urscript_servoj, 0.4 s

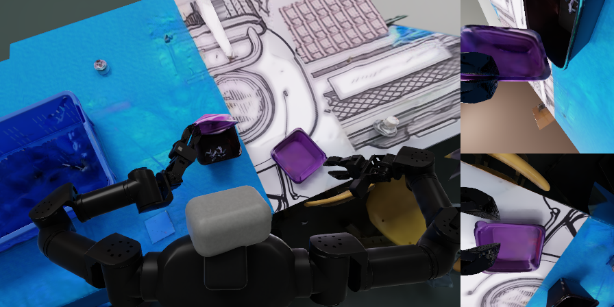R joints -37 -82 62 -77 23 -54 22, 357 -395 119, 22 52 -82, 64 56 53, 39. L joints -45 61 -74 -132 -129 -28 -48, 494 110 243, 90 -26 -35, 41 79 46, 2. Camera 41 -13 1323, 31 0 -95, -2 -100 -1
servoj([-0.6392, -1.4395, 1.0844, -1.3472, 0.3956, -0.9429, 0.3824]) # right
rq_move(147) # right
servoj([-0.7933, 1.0698, -1.2993, -2.3036, -2.2528, -0.4911, -0.8365]) # left
rq_move(249) # left

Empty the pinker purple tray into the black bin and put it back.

rq_move(143) # right
servoj([-0.7102, 1.1798, -1.4001, -2.1796, -2.5975, -0.1432, -0.6552]) # left
rq_move(255) # left
